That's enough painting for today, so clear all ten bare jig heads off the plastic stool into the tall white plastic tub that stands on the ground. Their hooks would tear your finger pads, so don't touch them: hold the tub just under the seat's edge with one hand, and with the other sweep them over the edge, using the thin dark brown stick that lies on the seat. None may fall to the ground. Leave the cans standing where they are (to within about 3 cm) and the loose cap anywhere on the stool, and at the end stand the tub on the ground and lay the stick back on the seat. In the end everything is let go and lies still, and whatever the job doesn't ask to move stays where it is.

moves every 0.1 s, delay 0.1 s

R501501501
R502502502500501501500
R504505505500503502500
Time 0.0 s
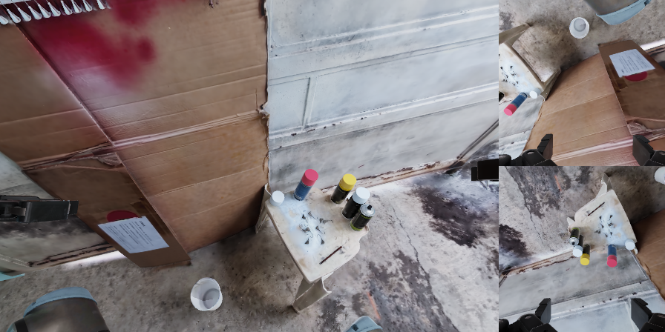C556 R597592302506588547401501512088 L411594295505589546401500510087

R507510509499505504500
R511514513499508505500
R514519517498510507500
R517524521498513508500
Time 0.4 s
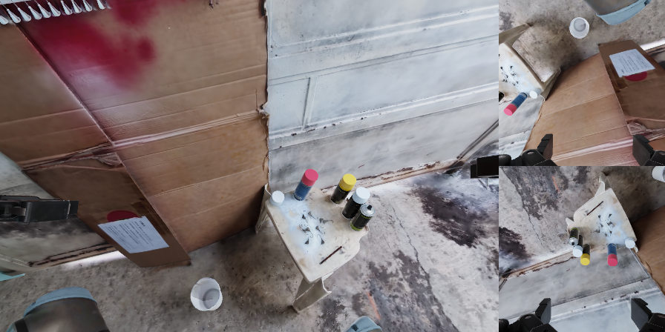C556 R598594304506589546401498515088 L411594295505589546401500510087

R518530525497515510500
R520535528497517511500
R520541531497519512500
R521546534496521513500
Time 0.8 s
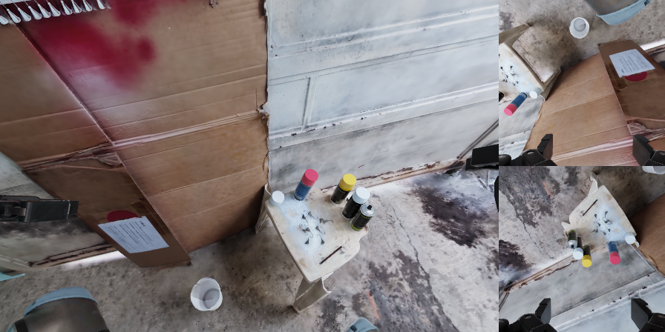C556 R603600310504590544404491527088 L411594295505589546401500510087

R520552536496523514500
R519558538495525514500
R517564540495527515500
R514569541494528515500
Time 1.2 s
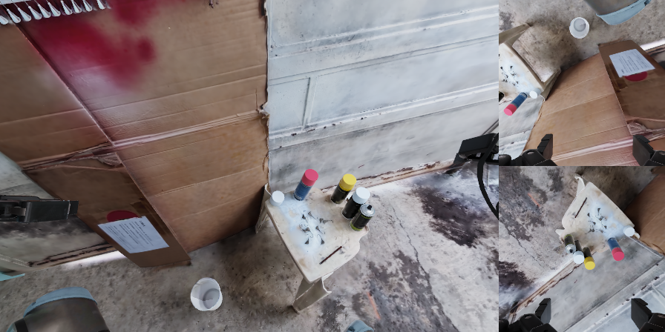C556 R608612318502592540412482544088 L411594295505589546401500510087

R511575541494530515500
R507580541493531515500
R503585540492532514500
R499589538492533514500
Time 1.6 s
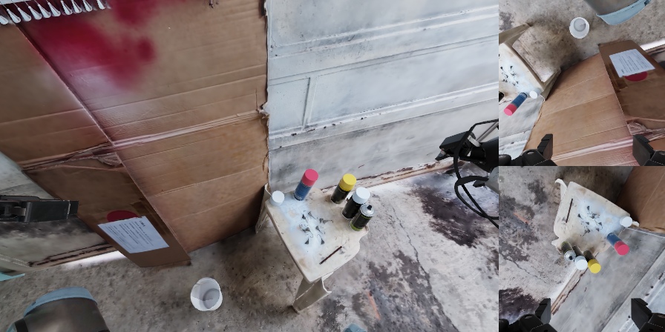C556 R611629328499593536429475565088 L411594295505589546401500510087

R495594535492534514500
R490597532491535513500
R486600529491536512500
R481602525491536512500
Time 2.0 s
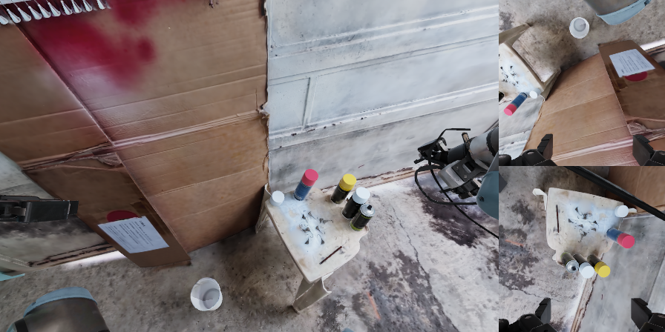C556 R610654338497596529456473586088 L411594295505589546401500510087

R477603520491536511500
R473604515491536510500
R470604510490537509500
R467603505490536508500
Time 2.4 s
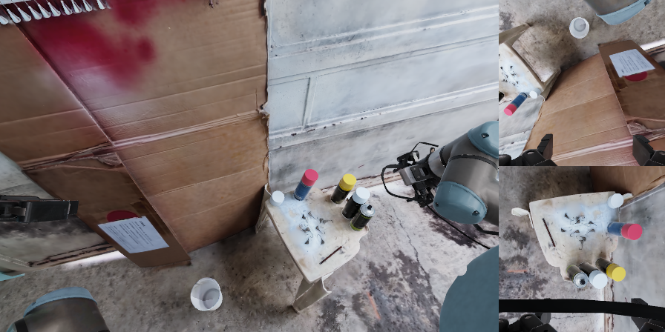C556 R605676343496597523482476596088 L411594295505589546401500510087

R464601500490536507500
R462599495491536506500
R461596490491535505500
R460592485491534504500
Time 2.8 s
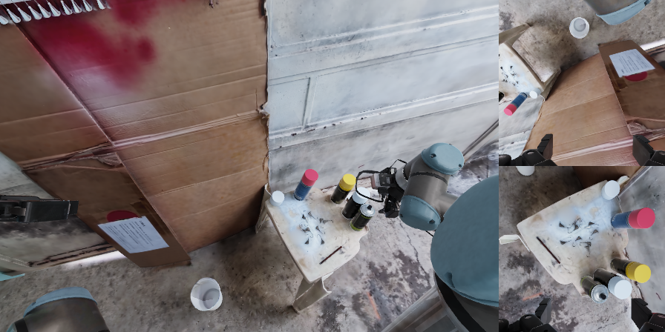C556 R597700344496599517513484598088 L411594295505589546401500510087

R460588481492533503500
R461584477492532503500
R462579474493531502500
R463574472493530501500
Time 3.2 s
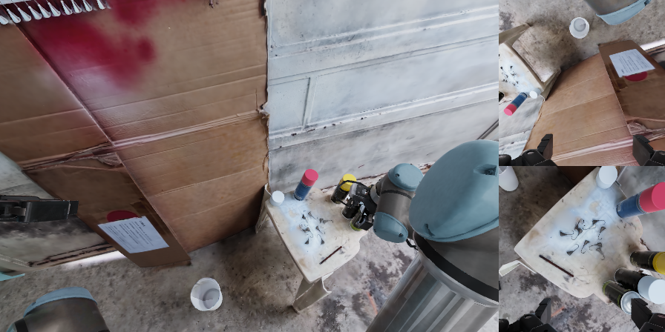C556 R586723339497599510543492590088 L411594295505589546401500510087

R465568470493528501500
R467563469494526500500
R469557469494524500500
R472551470495522499500
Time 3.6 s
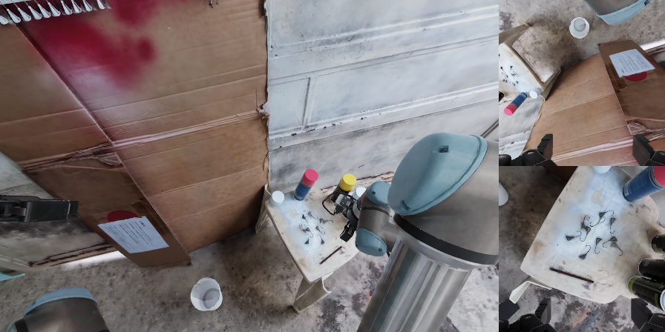C556 R578740332498600505563497578088 L411594295505589546401500510087

R475545471495520499500
R478539473496518499500
R481534476497516499500
R484528480497513499500
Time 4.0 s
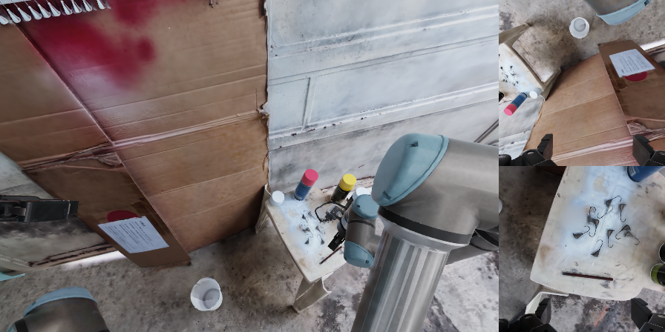C556 R573749326499600502573499568088 L411594295505589546401500510087

R488522484498510499500
R491515488498507500500
R494510492499504500500
R497506495
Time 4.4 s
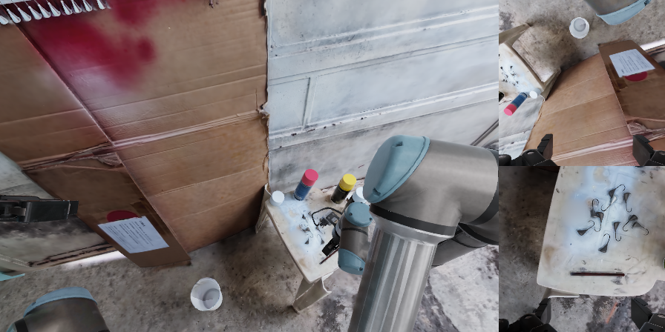C556 R570755322500600500580500560088 L411594295505589546401500510087

R498503497
R499502498
R499501498
hold
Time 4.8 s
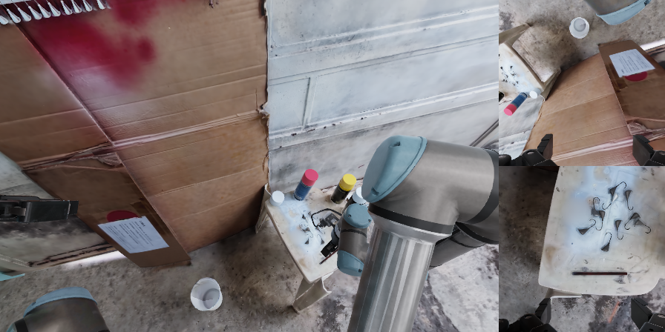C556 R569756321500600500580500560088 L411594295505589546401500510087

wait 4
L502501501
L508505505498499500500
L517512512496498500500
L527522520493497500500
L537533528490496500500
L545547536487495500500
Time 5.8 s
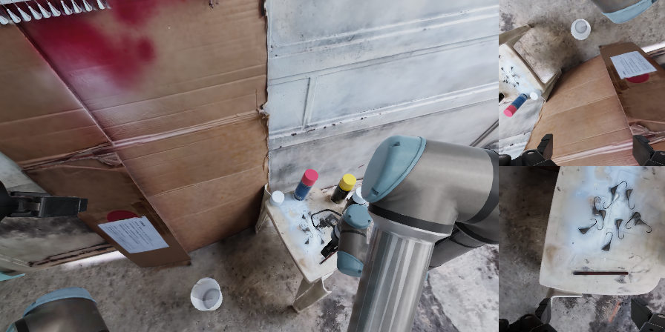C556 R569756321500600500580500560088 L414596298504590544400500509087

L551561543484494500500
L553577549481493500500
L552594552479491499500
L547611553477490498500
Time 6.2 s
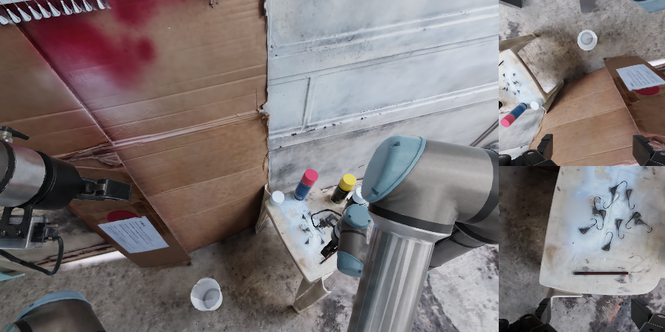C556 R569756321500600500580500560088 L426609307502595533400501504087

L534590540482491498500
L527602536480490497500
L520614531479489496500
L514632527476487495500
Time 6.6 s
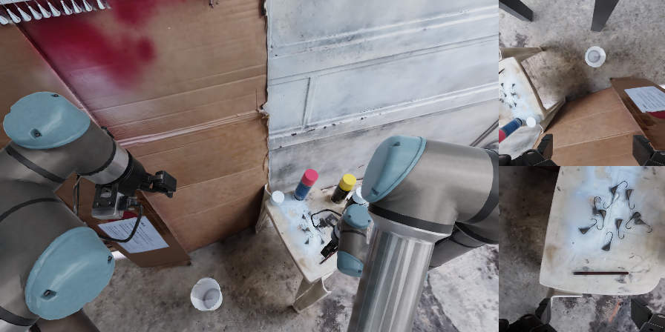C556 R569756321500600500580500560088 L436633318502599516400503496087

L509608519481489496500
L502618511480488495500
L495625501479487494500
L494600498483489495500
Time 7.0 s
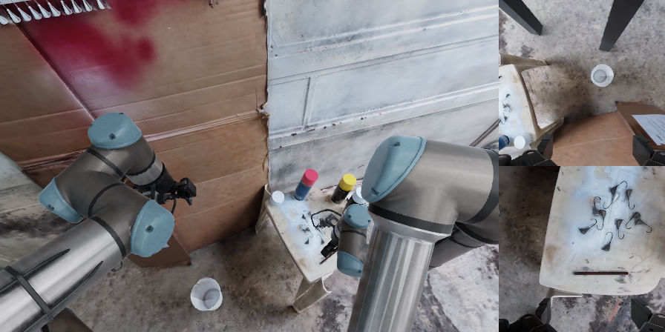C556 R569756321500600500580500560088 L439661324505600499401505486087

L489610489481487494500
L485615478480486493500
L481624466478484492500
L484598469483487493500
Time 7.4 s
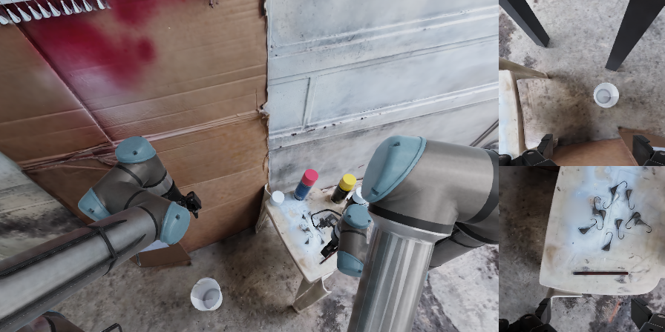C556 R569756321500600500580500560088 L436688322511598484404507474087

L482596460483486493500
L481591452483486492500
L480590443482484491500
L481585437482484491500
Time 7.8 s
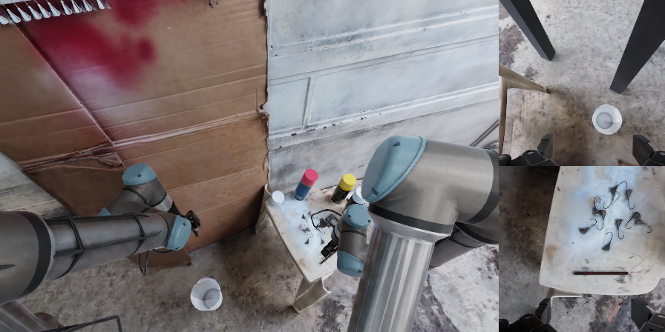C556 R569756321500600500580500560088 L432715312521593470408508461087

L483576435483484491500
L486564437485485492500
L489551444487487493500
L492538453489490494500
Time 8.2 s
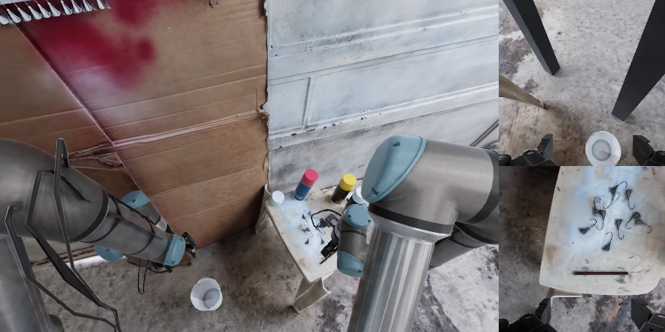C556 R569756321500600500580500560088 L428731299531587462414508449087

L495526465492493496500
L497516477495495497500
L499509486497497498500
L499505493
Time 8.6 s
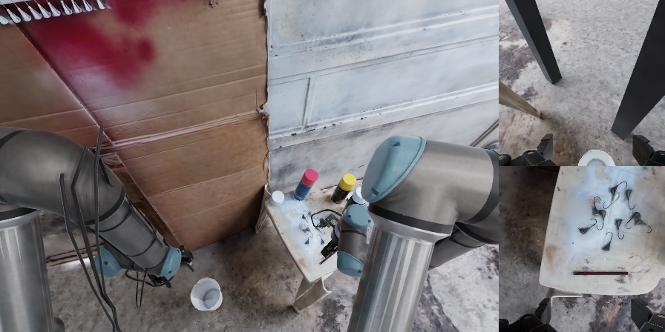C556 R569756321500600500580500560088 L427739290537583458418508443087

L500502496
L500501498
hold
L499504502
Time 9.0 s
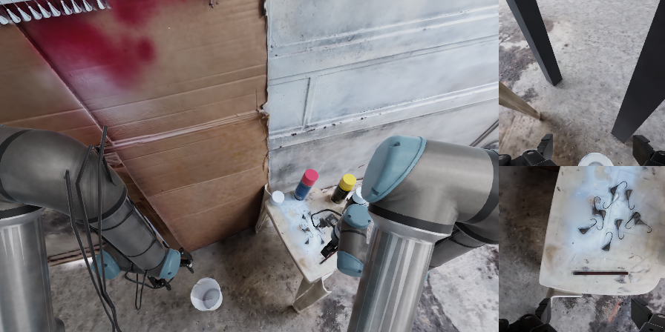C556 R569756321500600500580500560088 L427740288538582458419508442087

L498513509
L495528520
L491547532
L486568542
L481590548
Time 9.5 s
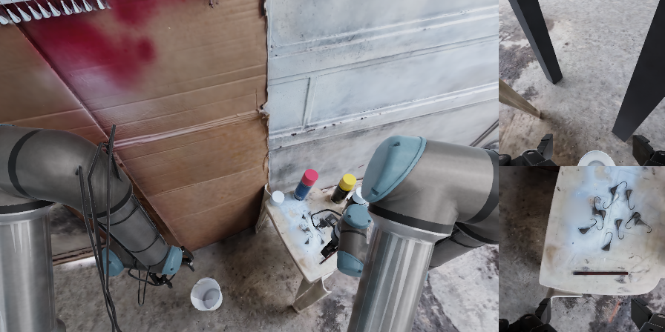C556 R569756321500600500580500560088 L426745292539582458419508442087

L475611549
L479592537
L474606532501500501500
L470619523
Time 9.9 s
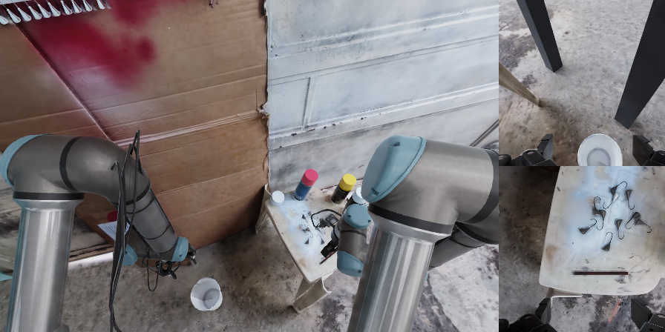C556 R569756321500600500580500560088 L420771304539582458419508442087

L475597516
L471613509
L468625498
L474602496
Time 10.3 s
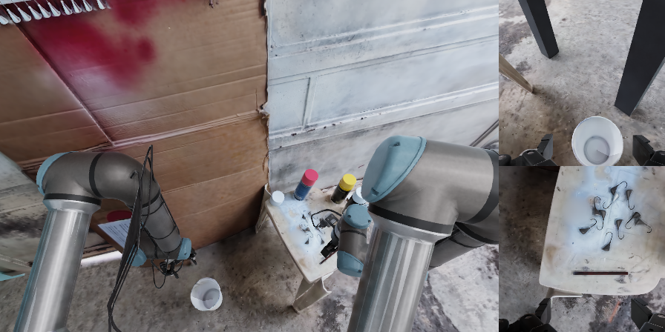C556 R569756321500600500580500560088 L414793307538582458419508442087

L471613485
L471618474
L471625464
L477598468
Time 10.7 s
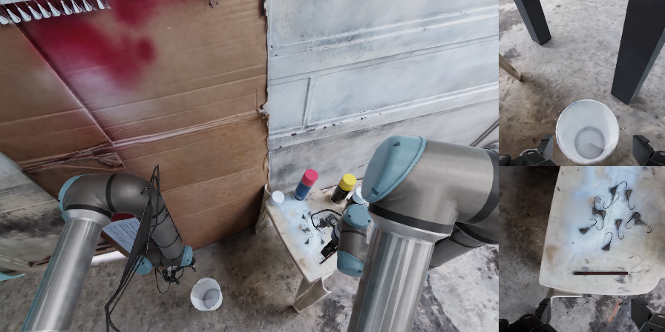C556 R569756321500600500580500560088 L407821304538583458419508442087

L480593463
L483583462
L486573463
L489558469
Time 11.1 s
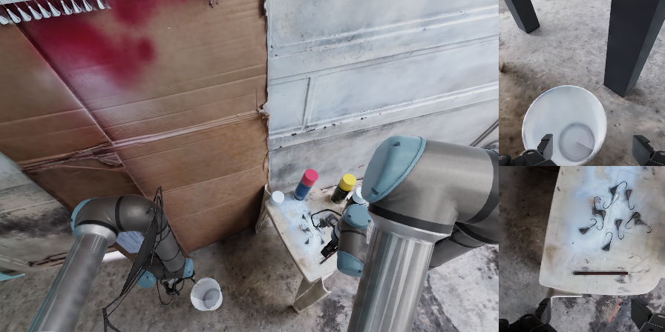C556 R569756321500600500580500560088 L402845296538583458419508442087

L493539478
L496523487
L497512494
L498506498
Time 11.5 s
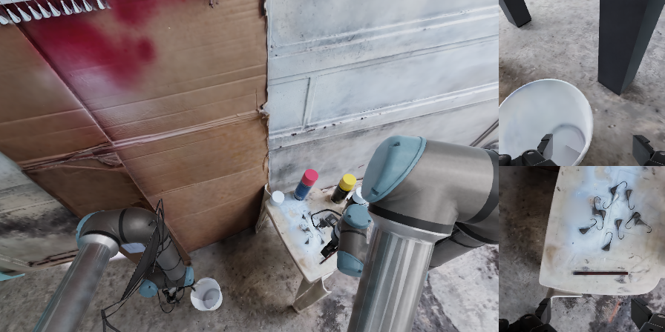C556 R569756321500600500580500560088 L400856289538582458419508442087

L499503500
hold
hold
hold
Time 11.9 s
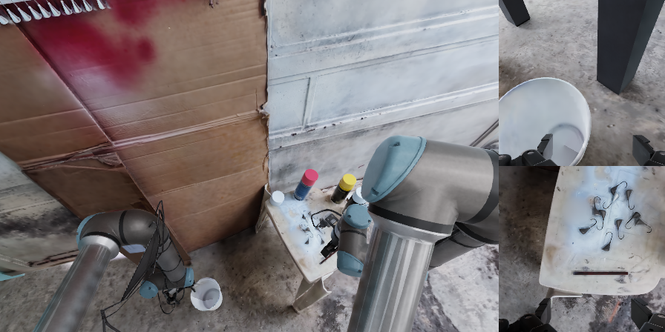C556 R569756321500600500580500560088 L400857289538583458419508442087

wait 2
R500501500500501500500
R500503501500504500500
R500506501500508500500
R500509501500512500500
R499513501500517500500
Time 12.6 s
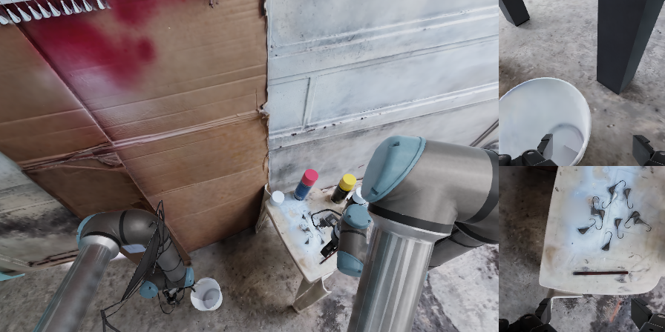C556 R569756321500600500582500557088 L400857289538583458419508442087

R499517501499522499500
R499521501499527499500
R498525501499531499500
R498528501499535499500
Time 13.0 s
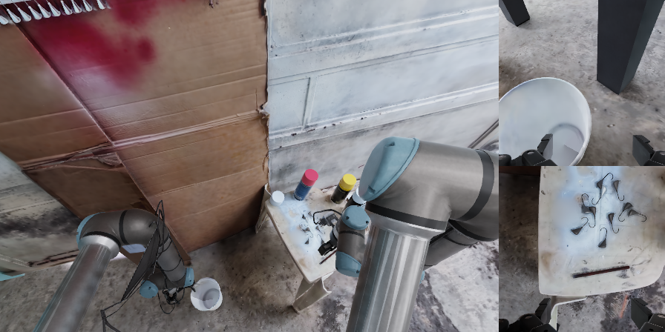C556 R569760321500600500590500543088 L400857289538583458419508442087

R498530500500538499500
R497532499500541499500
R497534498500542499500
R497535497500544499500
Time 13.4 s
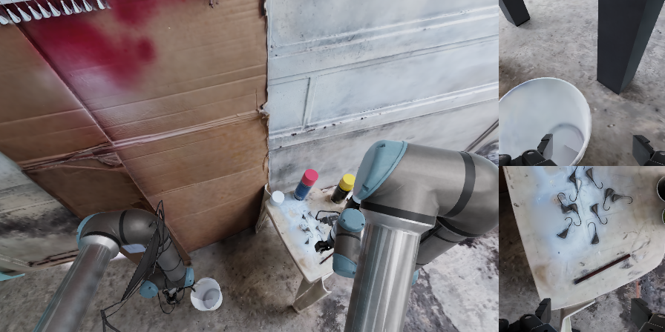C556 R569767322501600499599499513088 L400857289538583458419508442087

R496536497500544499500
R496536496499545499500
R496536495499544499500
R496536494499543499500
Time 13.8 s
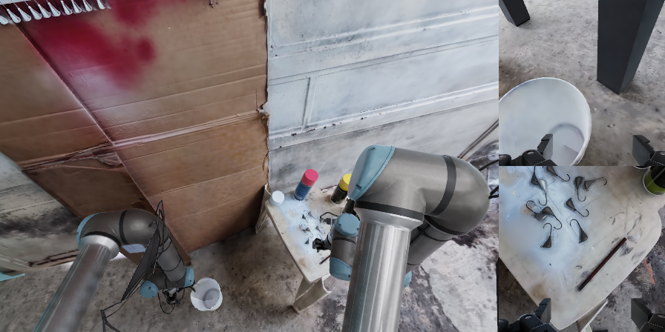C556 R568776321501600498596499472088 L400857289538583458419508442087

R496535493500542499500
R496533493500540499500
R496531493500537499500
R496528493500534499500
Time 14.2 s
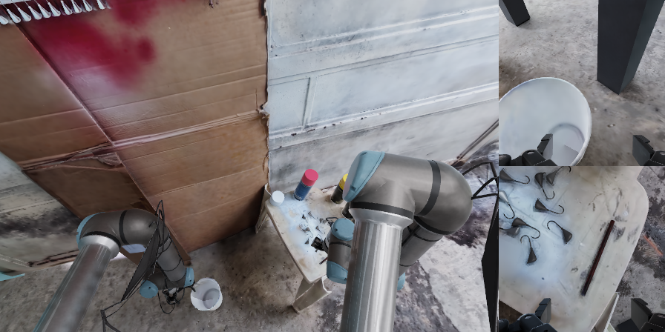C556 R567783319501600498583498444088 L400857289538583458419508442087

R496525493500530499500
R497521494500525499500
R497517495500520499500
R498512496500514499500
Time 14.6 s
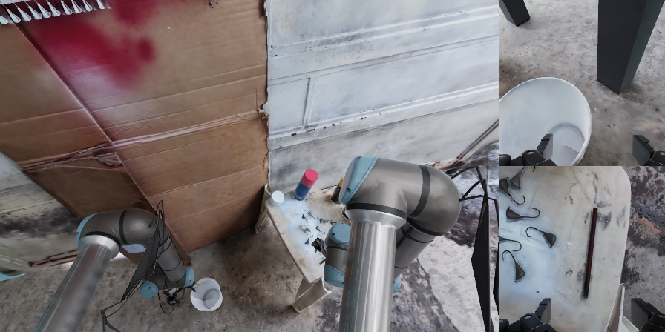C556 R566790318501600497564497423088 L400857289538583458419508442087

R499508498500509500500
R499505499500505500500
R499503499
hold
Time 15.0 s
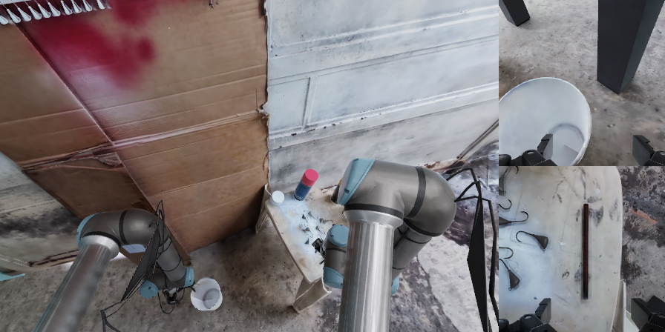C556 R566792317501600497558497419088 L400857289538583458419508442087

hold
hold
hold
hold
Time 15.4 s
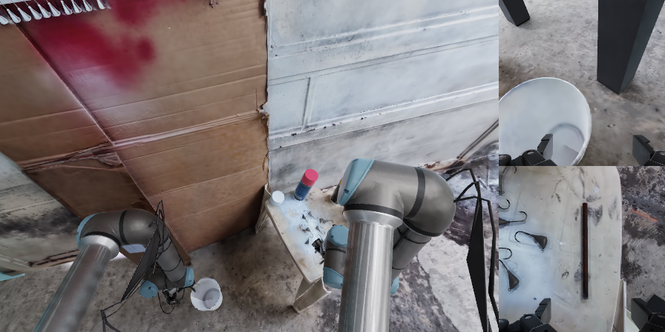C556 R566792317501600497558497418088 L400857289538583458419508442087

hold
R500504501500500500460 L503504498499500499460
R499509501500500500460 L505509496499500499460
R499512501500500500460 L508513494499500499460
R499516501 L510516492
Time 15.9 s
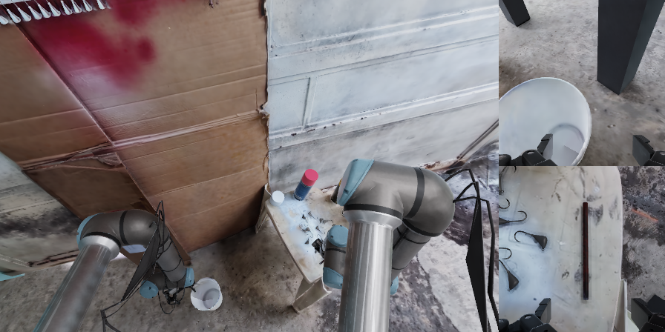C556 R566793317501600497558497418084 L400858289538582458419508442081

R499517501500500500460 L511517491500500500470
R498518502500500500460 L511517491500500500484
R499519501500500500467 L511518491
R499520501500500500472 L511519491
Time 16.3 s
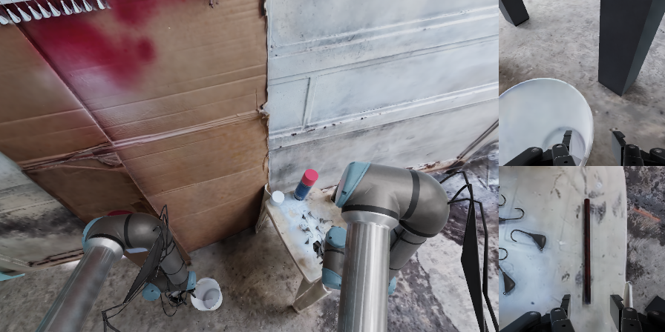C556 R565797317501600497558497418046 L403862286538582458419508442046

R500520500500500500476 L510519491
R500516500500500500486 L509518492
R500512500 L508516492
R500508500 L506513494
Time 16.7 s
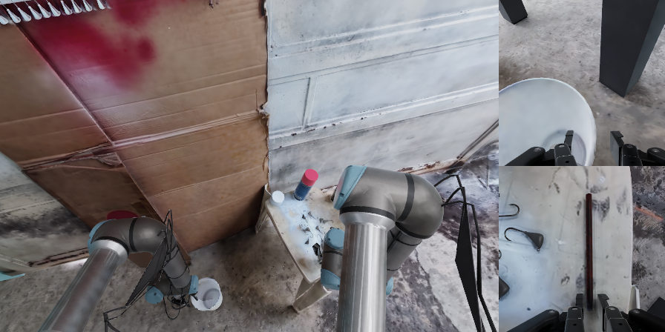C556 R565802317501600497558497418020 L405867284538582458419508442044

R500505500 L505509496
R500503500500500500480 L503506497500500500460
R500502500500500500480 L502503499500500500460
R500501500500500500480 L502502500500500500460
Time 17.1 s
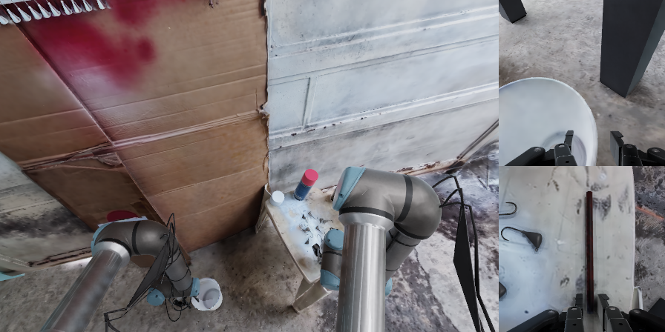C556 R565803317501600497558497418020 L406869283538582458419508442044

L501501500
R500500500500500500487 L501500500500500500470
R500500500500500500493 L501500500500500500484
R500500500500500500493 L500500500500500500490
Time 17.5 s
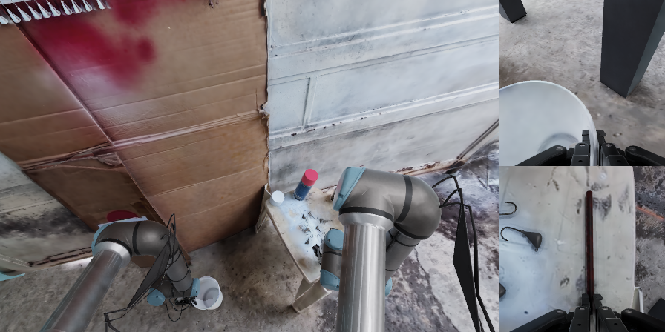C556 R565803318501600497558497418007 L407869283538582458419508442010

R500500500500500500493 L500500500500500500490
L500500500500500500490
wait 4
R500494500 L500497500
R500488500 L500494500
R500482500 L500491500
R500477501 L500488501
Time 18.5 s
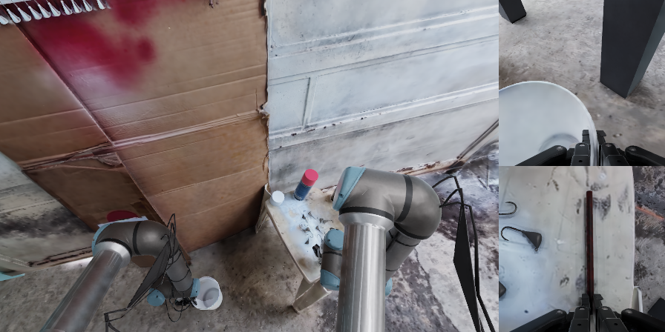C556 R565802317501600497558497418007 L407869282538582458419508442010

R500475501 L500487502
R500475501 L500487502
R500476500 L500488502
R500477500 L500489502
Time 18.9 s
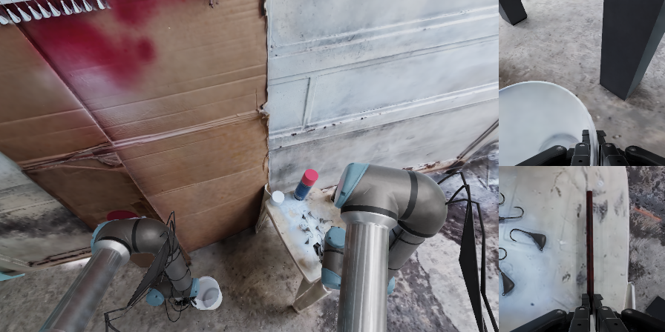C556 R565797318501600497558497418007 L407866282538582458419508442010

R500479500 L500490502
R500481500 L500491502
R500482500 L500492502
R500484500 L500492502
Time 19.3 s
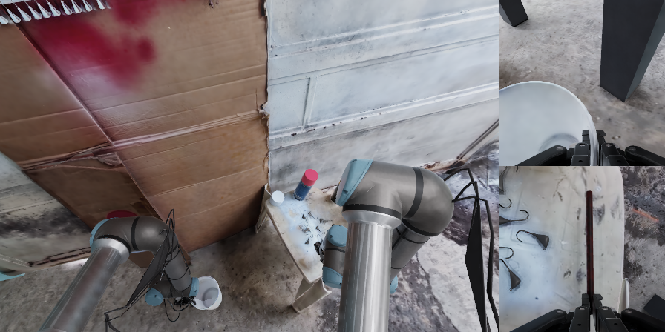C556 R565792317501600497558497418007 L407864282538582458419508442010

R500485500 L500493502
R500487500 L500493502
R500488501 L500494502
R500489501 L500495502
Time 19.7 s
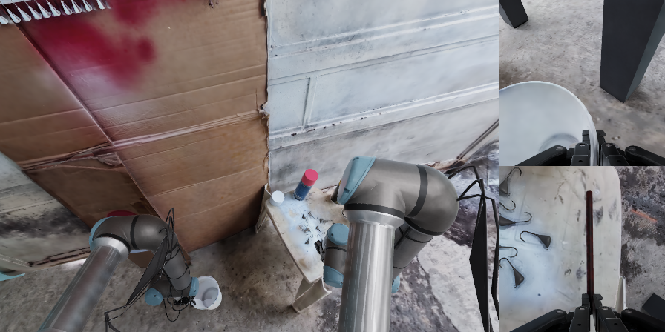C556 R565789317501600497558497418007 L407862282538582458419508442010

R500490501 L500495502
R500491500 L500496502
R500492500 L500496502
R500492500 L500496501
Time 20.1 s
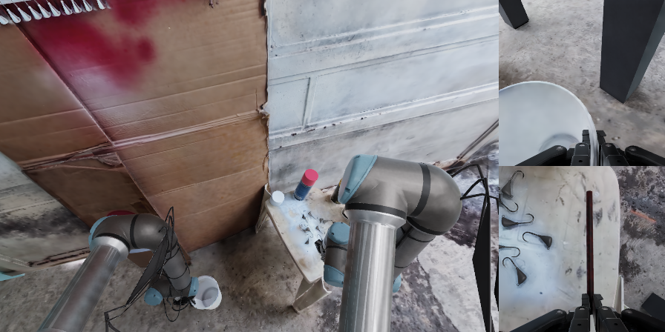C556 R565786318501600497558497418007 L407861283538582458419508442010

R500493500 L500496501
R500493500 L500496501
R500494500 L499497502
R500494500 L499497502
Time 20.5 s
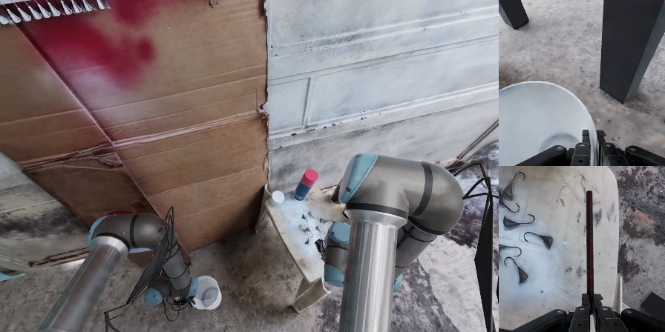C556 R565785317501600497558497418007 L407860282538582458419508442010

R500495501 L499497502
R500495501 L500497502
R501495501 L500497502
R501495500 L500497501
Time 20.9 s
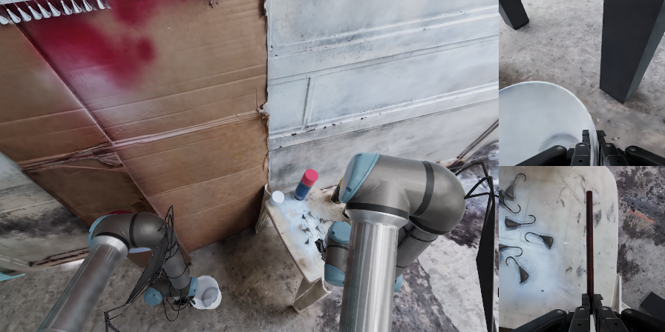C556 R565784318501600497558497418007 L407860283538582458419508442010

R501495500 L500498501
R500495500 L500498501
R500494500 L500498501
R500495500 L500498501
